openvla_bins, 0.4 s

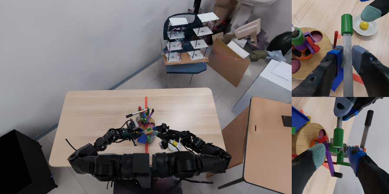R 51 206 1060, -84 -8 53, -28 -77 -57, 32. L -18 213 1072, 84 1 55, 37 73 -58, 9. Camera 1224, -2 -52 -86

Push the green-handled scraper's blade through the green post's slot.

131 126 131 80 100 119 89 127 128 128 130 126 139 0
